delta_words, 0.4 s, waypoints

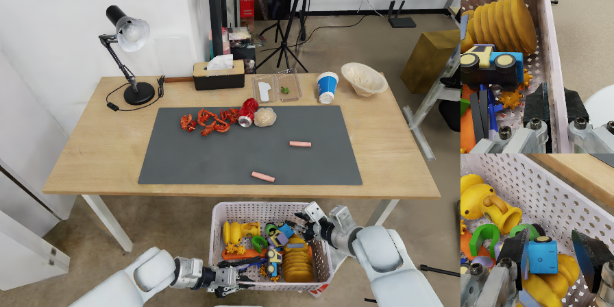R 150 823 389, -47 67 57, 77 0 63, 39. L 19 881 217, 82 57 2, -4 10 -99, 4. Camera 863, -4 78 62, 100 5 0

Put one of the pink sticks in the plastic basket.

R right 35 up 57 away 96 tipaway 2 cw 18 tipleft 1 open 8 L right 0 tipaway 0 close 4
